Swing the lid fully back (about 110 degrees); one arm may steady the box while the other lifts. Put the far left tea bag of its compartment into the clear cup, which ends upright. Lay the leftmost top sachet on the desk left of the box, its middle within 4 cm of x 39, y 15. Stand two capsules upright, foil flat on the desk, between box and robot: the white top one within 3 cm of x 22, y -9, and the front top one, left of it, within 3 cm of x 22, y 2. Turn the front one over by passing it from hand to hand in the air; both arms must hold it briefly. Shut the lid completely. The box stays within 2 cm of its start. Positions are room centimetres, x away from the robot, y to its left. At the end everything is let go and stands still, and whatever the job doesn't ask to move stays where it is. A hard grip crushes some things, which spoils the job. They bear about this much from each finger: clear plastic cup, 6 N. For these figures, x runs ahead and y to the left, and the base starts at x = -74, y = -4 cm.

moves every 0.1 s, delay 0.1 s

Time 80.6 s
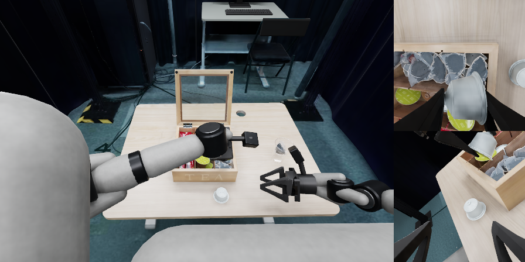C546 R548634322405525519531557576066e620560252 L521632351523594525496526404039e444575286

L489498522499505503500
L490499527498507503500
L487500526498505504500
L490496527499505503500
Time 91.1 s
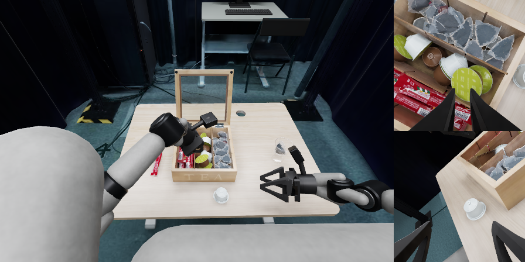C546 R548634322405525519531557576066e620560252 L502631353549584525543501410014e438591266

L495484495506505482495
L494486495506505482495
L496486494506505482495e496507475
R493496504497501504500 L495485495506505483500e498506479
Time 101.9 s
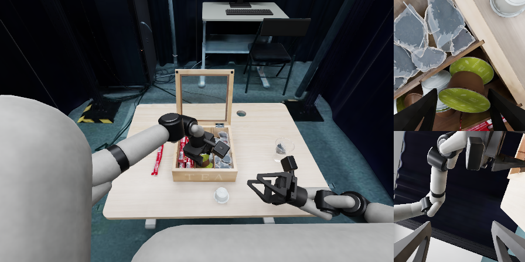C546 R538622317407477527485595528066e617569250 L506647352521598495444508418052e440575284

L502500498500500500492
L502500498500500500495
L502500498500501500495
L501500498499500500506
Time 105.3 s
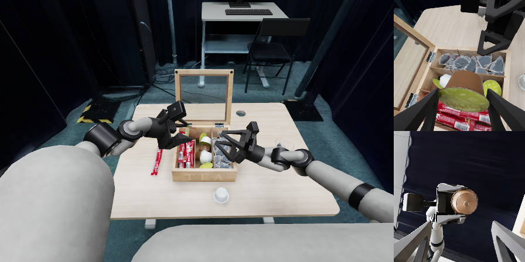C546 R514614353409471530478595523066e596585270 L493611353579550537527525407052e417575254

R482496508 L495492501502497496500e496494496
R483497506 L494491503502497497500e495492499
R486498505 L494493503501497498500
R488499504 L496495502
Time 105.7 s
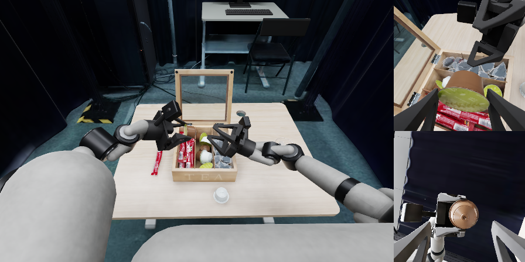C546 R509612355409471530478595523066e592586273 L492609353580545540532524408052e417575252

R490500502 L497495502
R490500502 L497494503
R490500502 L497494503
R490500502 L497494503
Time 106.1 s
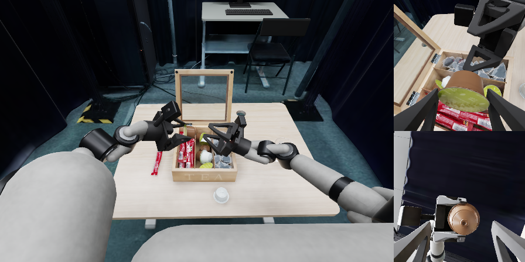C546 R506611356409471529477595523066e590587274 L492609353580545541533524409052e416575252

R491500502 L498495502
R495501502 L499497502e497493503
R497501502 L499498501e498493503
R498502501 L500499500
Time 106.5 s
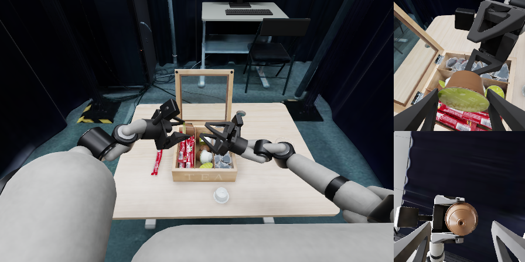C546 R504611356409471529477595523066e589587275 L492608353579544541533526409052e416574252

R498502501
R498502501
R498502501
hold
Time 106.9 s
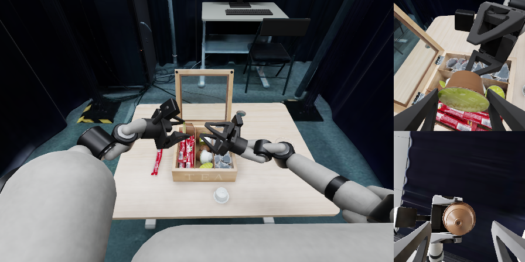C546 R503611356409472529478595522066e589587275 L492608353580544541533526409052e416574252

hold
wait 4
R494497499
R487494497
R483492496
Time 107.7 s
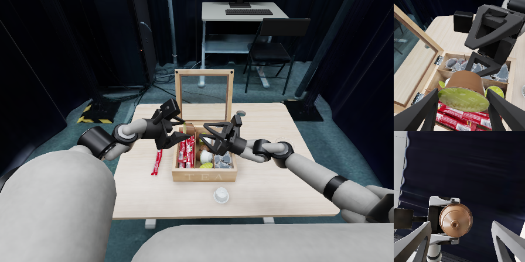C546 R502612356408474530481596522066e588588275 L492608353580544541533525409052e416573252

R483489496500499502500
R488492497
R491494497
R492494498
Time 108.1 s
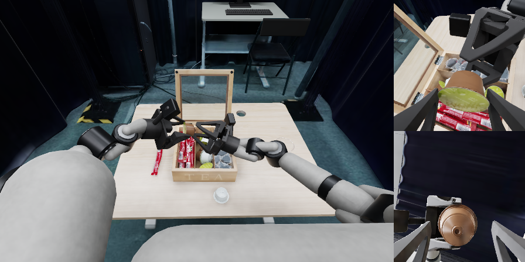C546 R496610356408474529480595523066e586589275 L492608353580544541533525409052e416573252

R492494497
R495495498
R495495498
R493495498
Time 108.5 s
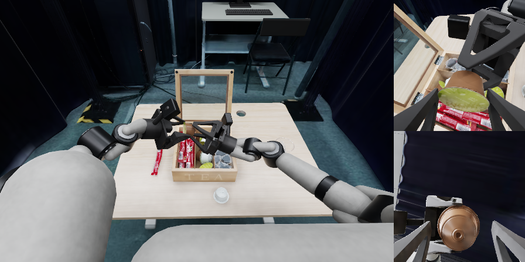C546 R494610355408474529480595523066e586589275 L492608353580544541533525409052e416573252

R491494497
R494495498
R498496499500500502495
R500497499500500502495
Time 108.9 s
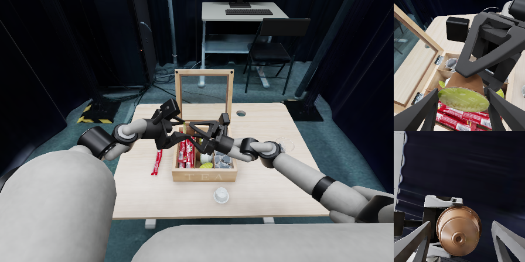C546 R492609355408474529480595523064e585590275 L492608353580544541533525409052e416573252

R500497499500500502492
R500496499499500502492
R500496500499500502492
R501498500500500501492
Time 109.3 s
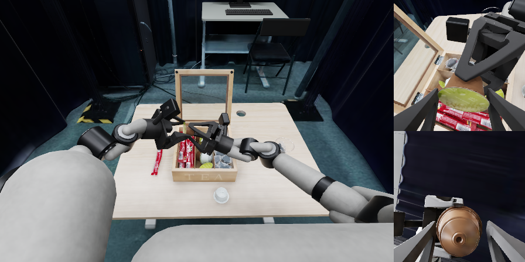C546 R492609355408473529479595522052e585590275 L492608353580544541533525409052e416573252

R500498499500500501492
R500498499500500501492
R500499500500500501492
R500499500500500500492
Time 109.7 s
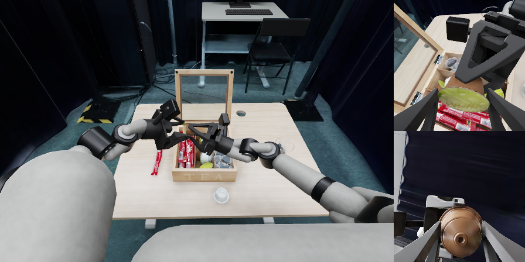C546 R492609354408473529479595522043e585590275 L492608353579545541533525409052e416573252

R500498499500500500495
R500499500500500500495
R500499500500500500506
hold
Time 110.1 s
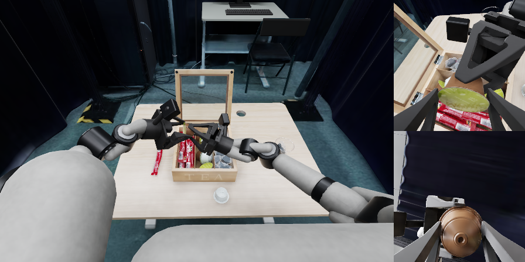C546 R492609354408473529479595522043e585590275 L492608353580545541533525409052e416573252

hold
hold
L500499500500500500516
L500499500500500500516
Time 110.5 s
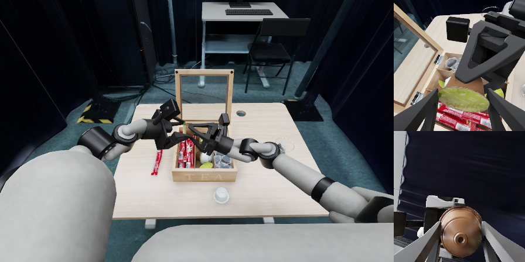C546 R492609354408473529479595522043e585590275 L492608353580545541533525409056e416573252

L500499500500500500511
hold
hold
hold
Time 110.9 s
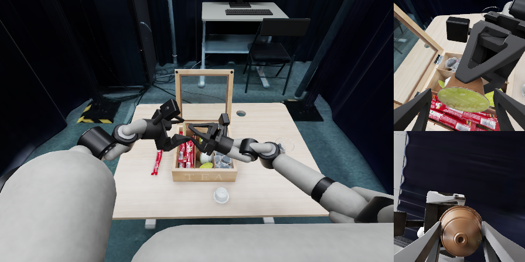C546 R492609354408473529479595522043e585590275 L492608353579545541533525409067e414572251

hold
L490494495500498500500
L479488491500496500500
R511503501501500499500 L470494497498493496520
R521506502501499497500 L467505503495490492520
R519506503501500497500 L477508503496493495510
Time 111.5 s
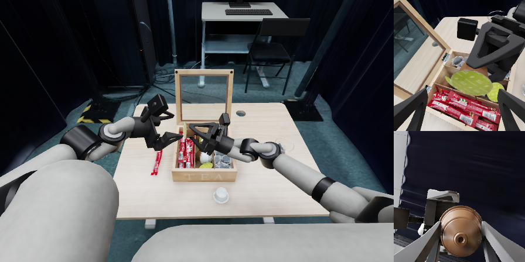C546 R495609355408472529478595523043e586589275 L481604353578540548544521413085e411567249

R508510495503499491500 L479508507496493494500e499499498
R500513489506497485500 L475506514495491489500
R499511491505498487500 L476507514496492492500
R501510493506499487500 L482505515497493492500
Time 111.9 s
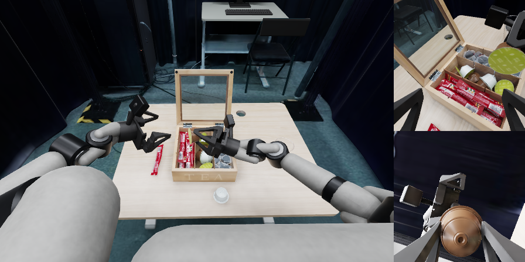C546 R496612352405483525489596527043e590587274 L470609358575536556556510418085e412569247

R499513489507498484500 L483502520496491489500
R499511491505498487500 L484504517496492491500
R500511493505499487500 L494502520496494492500
R499514490507498483500 L499501529496494491500
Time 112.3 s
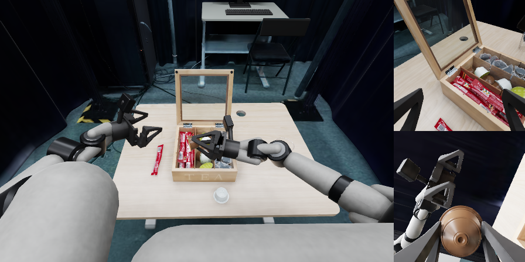C546 R495617347402498522505594533043e593585273 L465609365573529562565499424085e415574249

R499510492505498488500 L498498522498495494500
R501510494506499487500 L506495522499497496500
R500514491508498483500 L513496528498498496500
R498514487508497481500 L516494535499497497500
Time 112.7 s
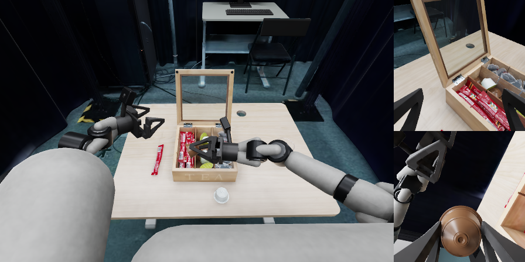C546 R494622342403515518522588542043e595583273 L466609376571526566570491429085e420578257

R500515488508498481500 L517492534500497498500
R500514488509498481500 L518492533500497497500
R500515488509498481500 L518494533499497497500
R500514489509497481500 L519495533498497497500
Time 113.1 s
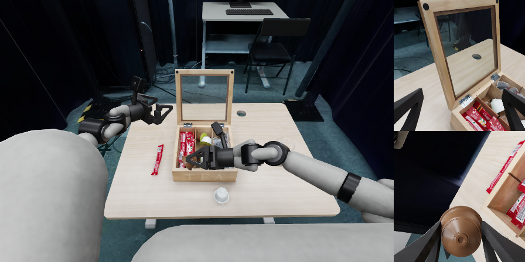C546 R492628336409538518541575552043e596581273 L472607389568524569573487433085e428581268

R501514489508497480500 L520493533499498498500
R501514489508497480500 L520492533499498498500
R499514489509497481500e494502502 L520493532499498497500
R498515490509497482500e490505503 L518494529499498497500
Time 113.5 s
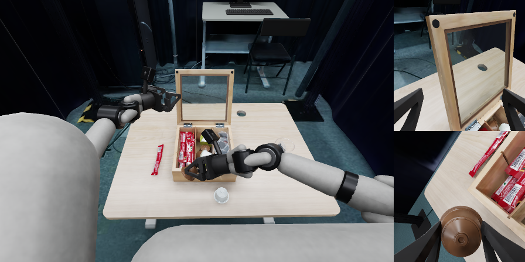C546 R493635331422559520557555561043e595580274 L478605403566522572575482436085e437581279

R496514491508497482500 L518496525499498498500
R498517490507497481500 L512497513
R499516496509497482500 L507497504
R500517499509497481500
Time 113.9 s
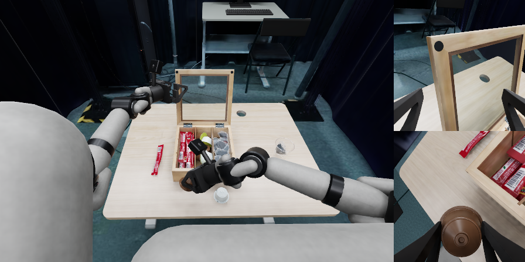C546 R491641326437574524565534568043e589585274 L483604409565521573576479438085e444579286

R502520498508497480500
R496519493507498483500
R491520486506497485500
R496518494506498487500
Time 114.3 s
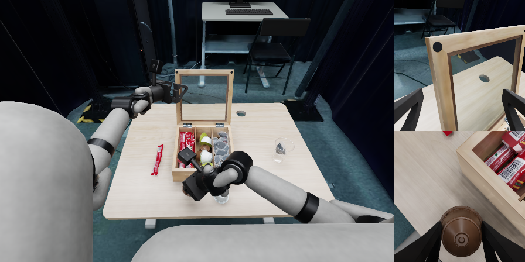C546 R492650324457585530567507574043e579596268 L483604409565521573576480438085e444579286

R499518499505499489500
R503520501503500493500
R502519499501500497500e491507490
R502515501e492508487
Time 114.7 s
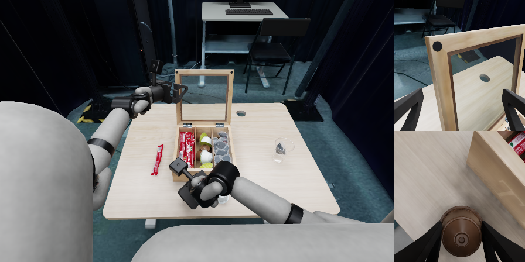C546 R492656324465587534566497575043e573600265 L483604409565522573576480438085e444579286

R500513499
R499506500499500500520
R501503501500500499520
R501500502500500499512
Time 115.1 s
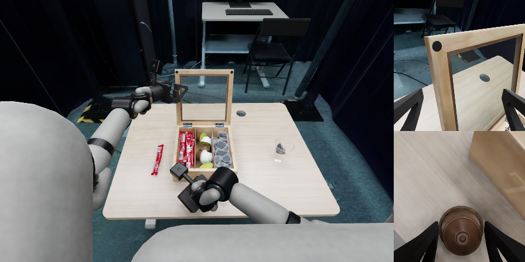C546 R491659323465588533566498575061e572601263 L483604409565522573576480438085e444579286

R501501502
R501501502
R502501502
R502489501
